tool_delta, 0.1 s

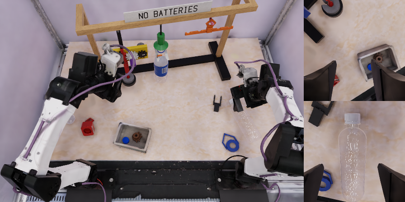R 367 851 448, -13 91 40, 95 1 31, 87. L -167 681 434, 39 71 58, 83 0 -56, 55. Camera 960, -3 87 49, 100 4 0

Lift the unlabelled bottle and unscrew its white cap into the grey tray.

R490501500499493500501 L500500500500500500499
